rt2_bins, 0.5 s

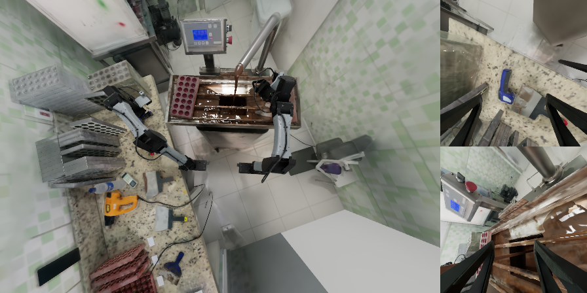R 463 -168 317, 73 48 -49, -7 -66 -75, 60. L 348 538 198, 28 10 -96, -63 -73 -26, 98. Camera 42 -7 957, 12 4 -99, 6 -100 -3

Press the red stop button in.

0 163 154 125 162 115 119 111 127 163 94 149 157 120 0
